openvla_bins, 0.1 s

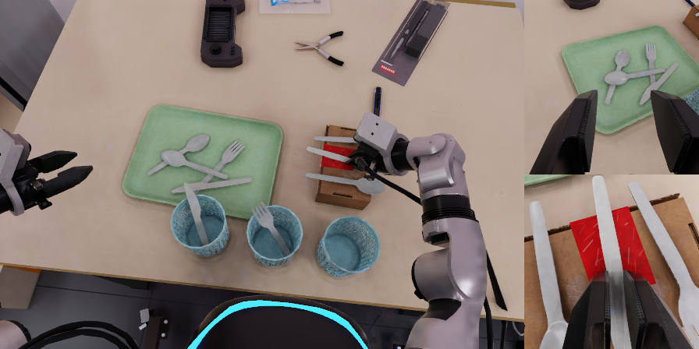R 173 -28 664, -57 2 82, 47 -81 35, 11. L -288 -18 540, 60 -41 69, 78 51 -37, 40. Camera 669, 0 -38 -92

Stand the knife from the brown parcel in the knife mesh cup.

128 128 128 128 128 128 0 128 128 128 128 128 128 126
